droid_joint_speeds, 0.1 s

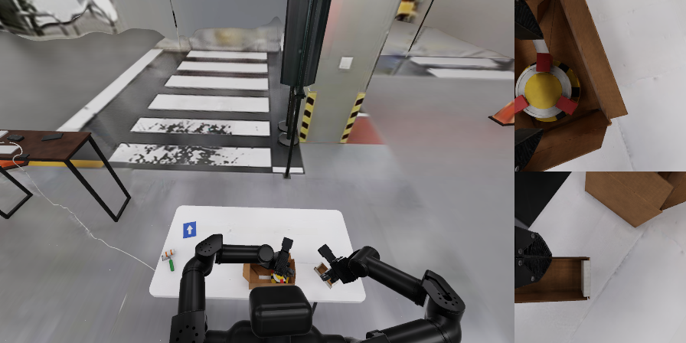R joints -106 -76 124 -121 -98 54 -17, 346 -295 132, 19 13 -97, 58 -81 0, 3. L joints -77 15 -101 -94 142 22 71, 377 -71 110, 20 -6 -98, -33 -94 -1, 99. Camera -52 58 1299, 70 1 -71, 3 -100 2

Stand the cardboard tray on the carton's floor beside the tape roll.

[-0.35, 0.03, -0.21, -0.10, -0.92, 0.32, -0.64, 1.00, -0.31, 0.11, 0.28, -0.30, 0.48, 0.05, 0.39, 0.08]
